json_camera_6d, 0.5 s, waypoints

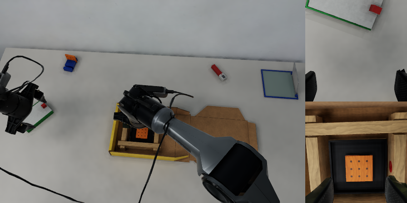R -36 67 792, 2 30 96, 100 8 -4, 48. L -346 34 764, 11 24 96, 36 -91 18, 74. Camera 821, 0 -46 -89
{"right": {"position": [-0.036, 0.067, 0.792], "rotation": [0.087, -0.952, 0.293, 0.996, 0.078, -0.042], "gripper": 0.048}, "left": {"position": [-0.346, 0.034, 0.764], "rotation": [-0.925, -0.330, 0.187, 0.363, -0.913, 0.184], "gripper": 0.074}}

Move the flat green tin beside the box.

{"right": {"position": [-0.036, 0.067, 0.792], "rotation": [0.087, -0.952, 0.293, 0.996, 0.078, -0.042], "gripper": 0.048}, "left": {"position": [-0.378, 0.030, 0.779], "rotation": [-0.985, 0.153, 0.073, -0.126, -0.947, 0.294], "gripper": 0.079}}
